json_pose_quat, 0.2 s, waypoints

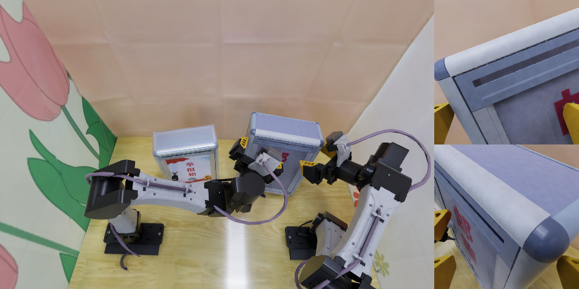R 184 -256 255, 66 64 -40, 67 -74 -9, 82. L 197 -103 264, 94 -34 -7, -34 -86 -38, 94. Camera -163 1 873, 53 3 -85, 3 -100 -2
{"right": {"position": [0.184, -0.256, 0.255], "rotation": [0.233, -0.790, -0.276, -0.496], "gripper": 0.082}, "left": {"position": [0.197, -0.103, 0.264], "rotation": [0.014, -0.683, 0.266, -0.680], "gripper": 0.094}}

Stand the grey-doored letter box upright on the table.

{"right": {"position": [0.176, -0.238, 0.279], "rotation": [0.257, -0.733, -0.310, -0.549], "gripper": 0.081}, "left": {"position": [0.180, -0.124, 0.251], "rotation": [0.005, -0.651, 0.309, -0.693]}}
